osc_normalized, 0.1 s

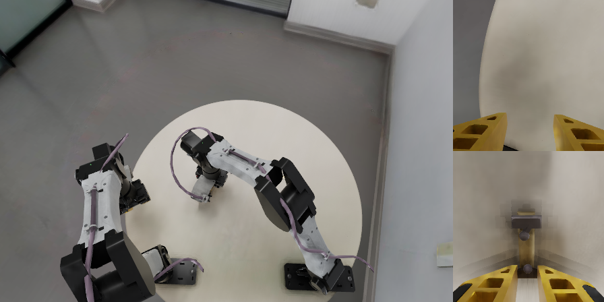R 284 98 16, -1 -1 -100, 38 93 -2, 14. L 179 323 85, -1 -1 -100, 51 -86 0, 34. Camera -22 43 835, 46 2 -89, 4 -100 0

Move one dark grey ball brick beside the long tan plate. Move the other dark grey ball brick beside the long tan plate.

[-0.001, 0.000, -0.003, 0.000, 0.000, 0.000, 0.31, 0.000, 0.000, 0.000, 0.000, 0.000, 0.000, 0.27]
